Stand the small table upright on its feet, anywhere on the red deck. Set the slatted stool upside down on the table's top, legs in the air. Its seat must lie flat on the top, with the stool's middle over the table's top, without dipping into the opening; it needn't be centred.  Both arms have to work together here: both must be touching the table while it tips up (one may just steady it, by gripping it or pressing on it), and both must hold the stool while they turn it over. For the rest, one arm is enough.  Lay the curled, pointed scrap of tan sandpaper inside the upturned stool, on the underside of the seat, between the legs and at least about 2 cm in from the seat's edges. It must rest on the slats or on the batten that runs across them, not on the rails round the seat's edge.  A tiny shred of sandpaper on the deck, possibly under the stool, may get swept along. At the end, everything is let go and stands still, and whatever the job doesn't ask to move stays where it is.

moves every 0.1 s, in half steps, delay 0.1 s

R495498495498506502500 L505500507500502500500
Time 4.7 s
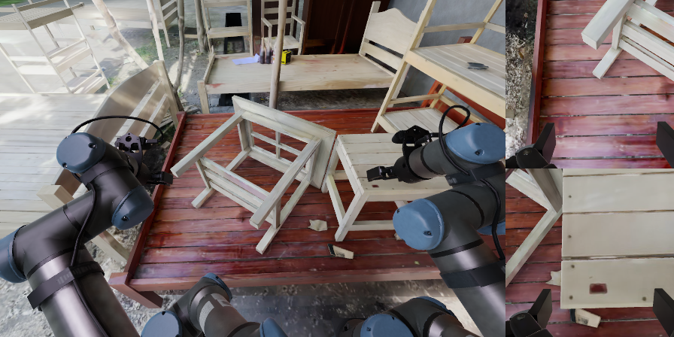C546 R599634363500588548600501499087 L418634362498588548600501502087

R491498491495510505500 L508498515498504500500
R476498481489524511500 L518496534496510498500
R467500474484532516500 L524494548496514498500
R448512466479548523500 L539494574494520499500
R439522465475556525500 L549494589492522503500
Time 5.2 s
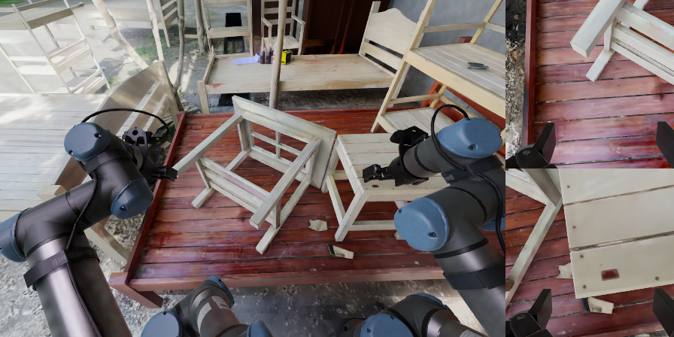C546 R595635359500591541598508482087 L421634368502589546600500495087

R420550471473562523500 L564494613489526507500
R409570481474562519500 L571494624487526512500
R402600502479546513500 L581496637488524516500
R400616520487530508500 L583498639488522520500
R409628545498506504500 L585500637491520525500
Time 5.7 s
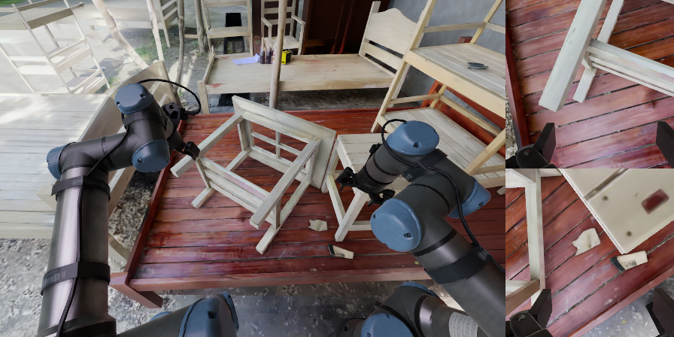C546 R576649356500597524580514441087 L437633395503593537597506476087

R416632558506494501500 L582500633493518527500
R433632577518476498500 L584502629498514531500
R440632584521468493500 L584504629500512532500
R448628591527462493500 L589508634502512536500
R453624592529462492500 L589510638503512538500
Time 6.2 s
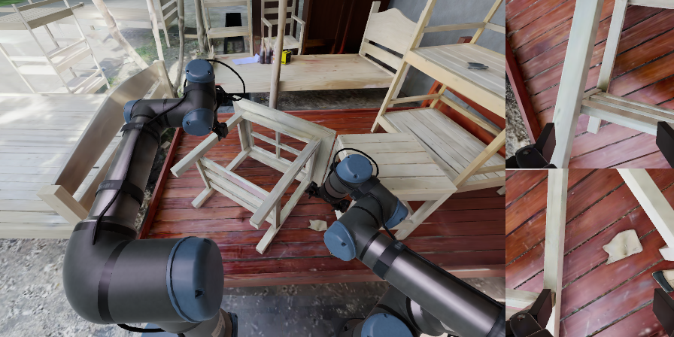C546 R559679371497595532586519453087 L455633425486593534589527464087

R459612592532470498500 L586514633507510539500
R460604587532480502500 L581516625509508539500
R471586574530500515500 L567518607508506533500
R480576565529510523500 L558514594508504529500
R494558549528522535500 L543516575507502525500
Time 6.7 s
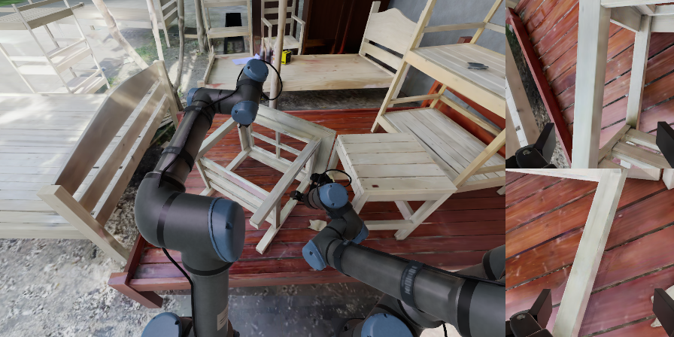C546 R550703390488583554591531472087 L473636453462583541575553460087

R503552538529528539500 L538518568509502525500
R511538527525530541500 L525522561509502521500
R515532524521528542500 L519524558508502517500
R513528525516522534500 L504532550506502513500
R511532527512518529500 L496536547505502509500
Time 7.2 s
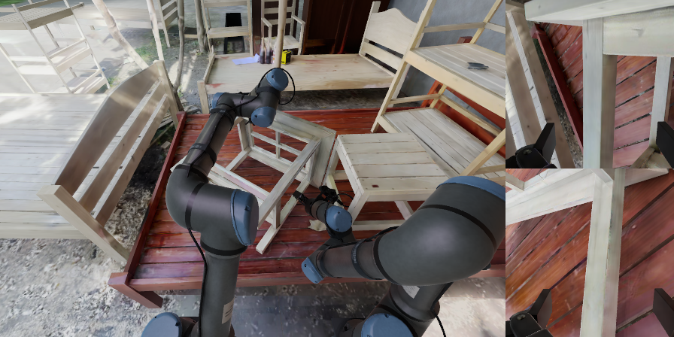C546 R550712398478565573570562465087 L480641468450573546564567463087

R503528528506510515500 L488534534503500506500
R501524526503504508500 L485530526
R496512517 L489516511
R499504508 L495508505
hold
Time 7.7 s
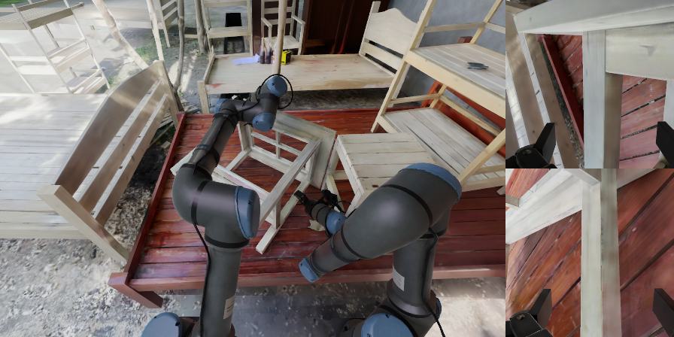C546 R551718403477560576562570464087 L478646474447570547562570464087

hold
hold
hold
R499508510500502500487 L495508507500500500487
R496516519500502500487 L487518512500500500487
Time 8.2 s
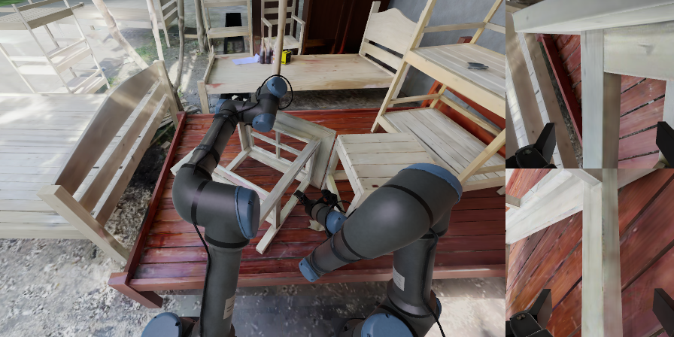C546 R551718403477560576561570464087 L478647474447571547562570464087

R491534539500502500488 L473540525500500500488
R486546552 L464558533
R484548554 L462558535
R486542548 L465550530
R490526531 L474534521
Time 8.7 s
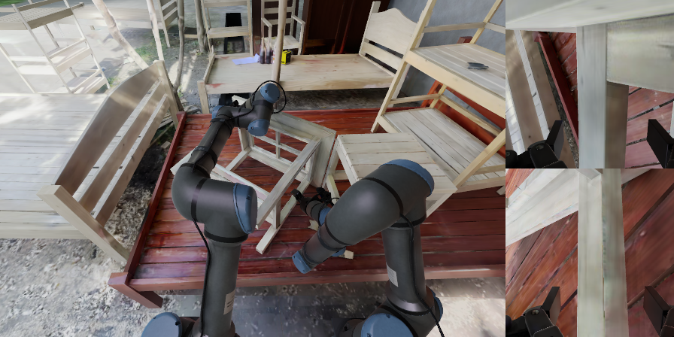C546 R548725413477560577561570463074 L471655479447570548562570464075

R493520523 L482526516
R497508508 L493514507
R498504504 L497508504
hold
hold
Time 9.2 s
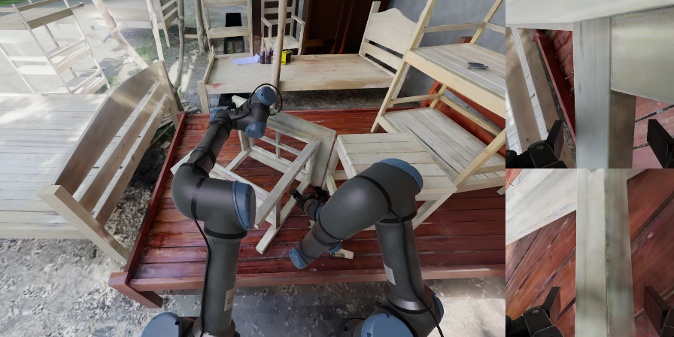C546 R547728416477560577561570463074 L469659482447570548562570464075

R502502500502500500485 L498500500498500500485
R502502500502500500485 L498500502498500500485
R502500500500500500475 L498498502500500500474
R500498498500500500489 L498498502500500500487
R500496498500500500460 L498496500500500500460
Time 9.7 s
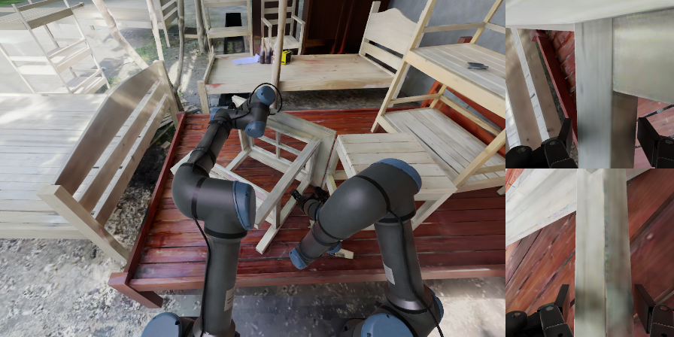C546 R547729416477560577561570464055 L468659482447571547562570464055

R500494500500500500460 L500494498500500500460
R498490502500500500460 L498490500500500502460
R498488502500500500460 L498488500500500502460
R498476504 L496476502
R497466506 L496464502502500500490
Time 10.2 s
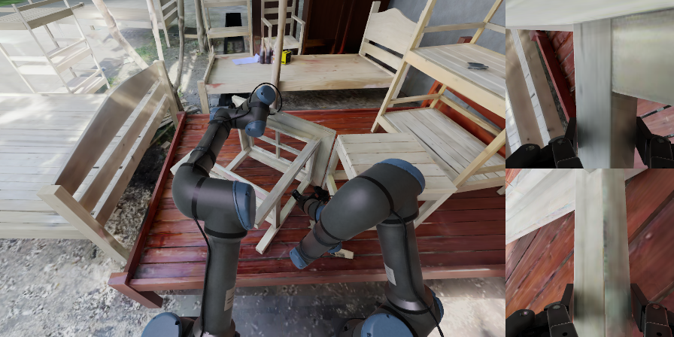C546 R547728416478561576562569463050 L468659482447571547561570463051

R490448521506500499490 L485442510506500497490
R482436532508500499490 L474430515508500497490
R469416564515500494490 L451408530515500492490
R459408581519500492490 L436398538519500490490
R456402604525502487490 L425396549524502485490
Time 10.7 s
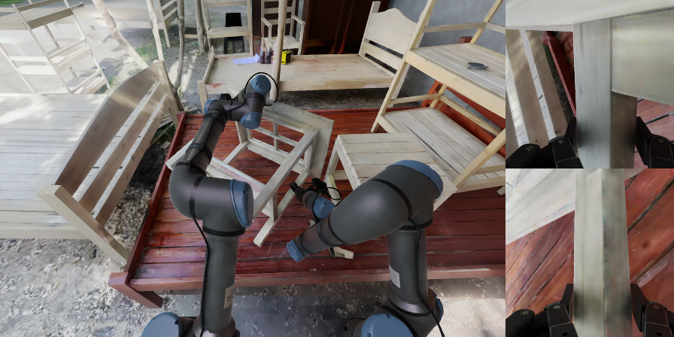C546 R544716423479558579564569466050 L463647486449570550563570466051

R459404608526502485490 L428398553526502485490
R469400608530506480490 L434404556530506480490
R478398605532506478490 L442406557532508478490
R490394598531510476490 L453416558531510474490
R496388597531510476490 L459414557533512474490
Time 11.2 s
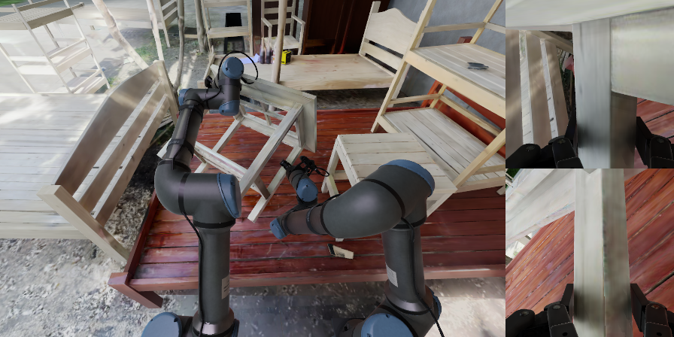C546 R538695447490542590573565478050 L448627498462565566572565478051

R500392587531514474490 L463430557531512472490
R502396582531512472490 L463436557533514472490
R501400574533514472490 L462448555531514470490
R496404571531512472490 L460454555533514470490
R493410563531514472490 L458466553531512470490
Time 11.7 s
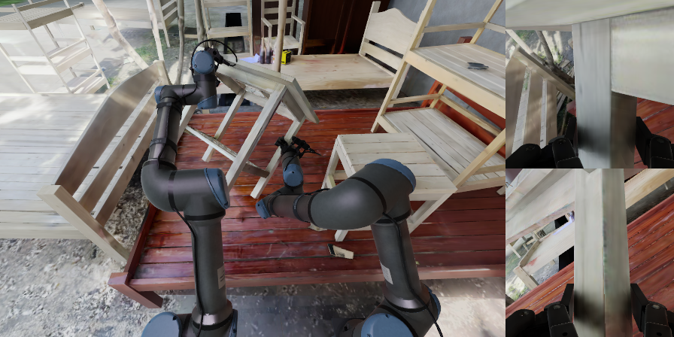C546 R538673466506520598584552484050 L439614511483554583584552484051

R489412558529512470490 L456472552531512470490
R484420548529512470490 L453486548529512470490
R479424545528512468490 L451494546528514468490
R476434537528512468490 L448508540528512468490
R474440531528512468490 L448518538528512466490
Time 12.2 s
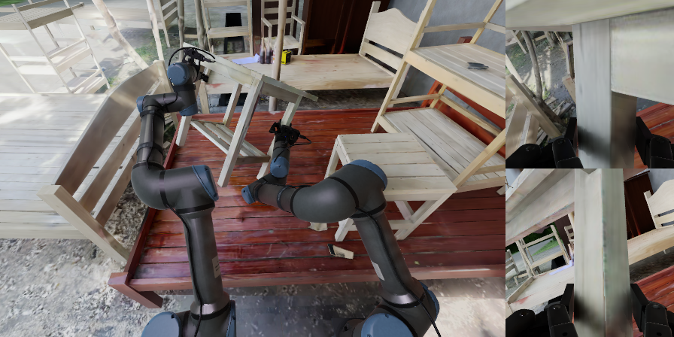C546 R535656478518495598593533485050 L428613523502536593593534485051

R475452523526510467490 L449534530528510466490
R472456519526508467490 L451542528528510466490
R474470515526506467490 L454556520526506467490
R474480515526506467490 L458564517526506467490
R481500510521504473490 L467568510521504473490
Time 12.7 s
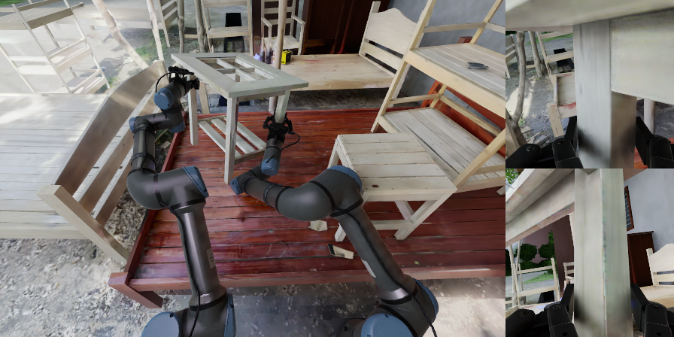C546 R530647483520470593598511482050 L417624530516514598598511482051

R487512508516502480490 L477564507518504480490
R494522503509502489490 L488548501511502489490
R494524503507502493490 L492544501507500493490
R498522500 L496526498
R498520500 L498522498504500498490
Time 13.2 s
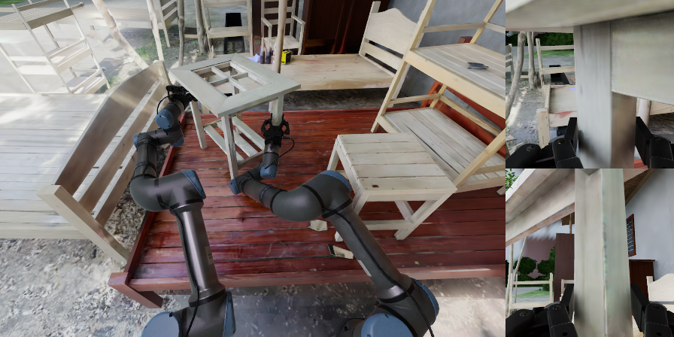C546 R527651485518459590598500481050 L413638531519502598598500481050

R500512498 L498510498
R500508498 L498508498
R500506498 L498508500
R498506500 L498510500
R498504500 L496510500
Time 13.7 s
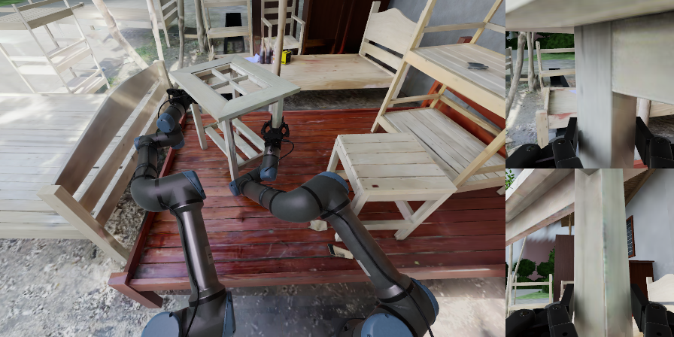C546 R527653485518459589598501481050 L413640531519500598598500481051

R498504500 L496510500
L496510502
L496510502
L496510502
L496510502
L496510502
L496510502
L496510502
L496510502
L496510502
L496510502
L496510502
R498500500500498498514 L496510502498498500514
R498500500500498498506 L496510502498498500506
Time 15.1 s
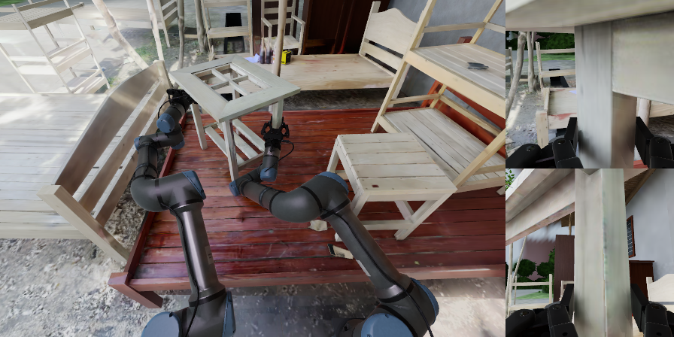C546 R527654485518458589598501481050 L413640531519500598598500481050

R498500500500500498537 L496510500498498500537
R500500500500500500532 L500500500500500500534
R500500500500500500527 L500500500500500500530
R500504500500498500516 L502490500502502500517
hold
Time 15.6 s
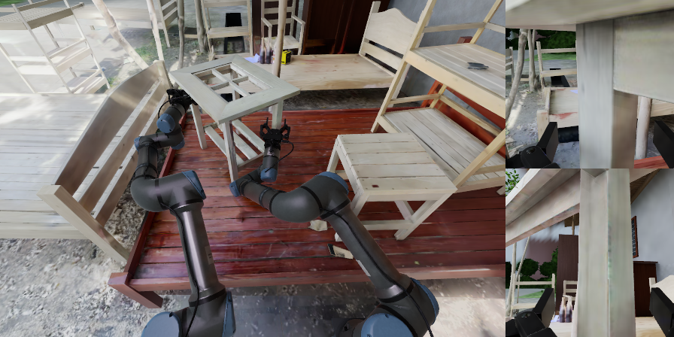C546 R526654485516458590598499482085 L413640531519500598598500481086

hold
R504500502
R504500502
R504500500
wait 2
R504498502
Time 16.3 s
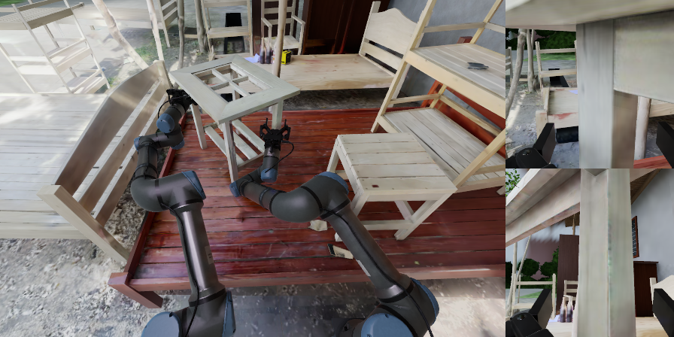C546 R526655485516458590598499483087 L413640531519500598598500481088

R504498502
R502500496 L500500496
R499502492 L497500492
R496508480 L495500478
R492510471 L492492469500500498500
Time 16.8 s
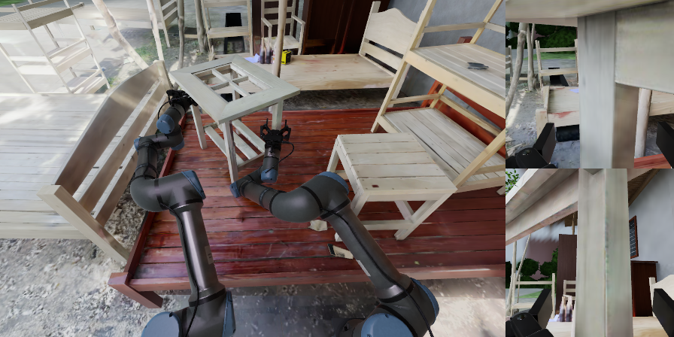C546 R526655484516458590598499482087 L412641530519501598598500481088

R492518451496502498500 L493498438497504488500
R495520438494502499500 L494500416493508479500
R504518435489502495500 L510512382485518458500
R513510440487500495500 L524516366479524442500
R521502453483502492500 L538522361472528431500
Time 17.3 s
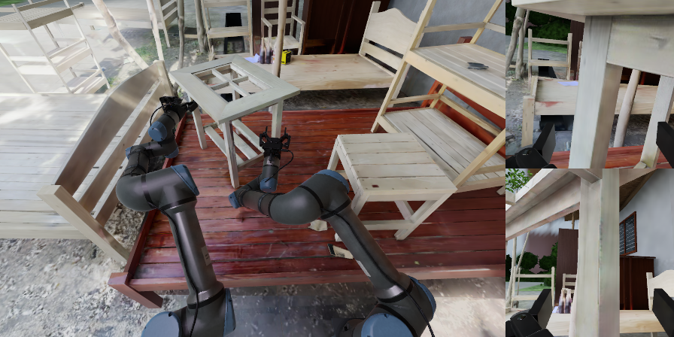C546 R526660473516462591598496481087 L412643513527503596595481474088

R524494465483502492500 L545520368469526429500
R530488478483502492500 L549518375467524429500
R532486484481502492500 L554516377465522430500
R535484490481502490500 L560514378464520432500
R537482492481504490500 L566514375459520430500
